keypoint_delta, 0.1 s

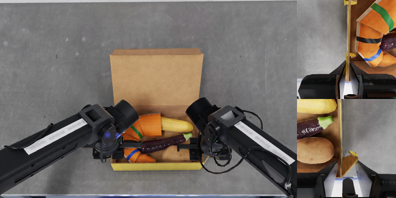R 154 781 220, 1 100 -1, 100 -1 0, 33. L -111 780 223, 0 100 0, 100 0 1, 5. Camera 848, -1 89 46, 100 1 0

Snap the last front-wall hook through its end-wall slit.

R495500503509499498485500499 L500500500495500500505500500
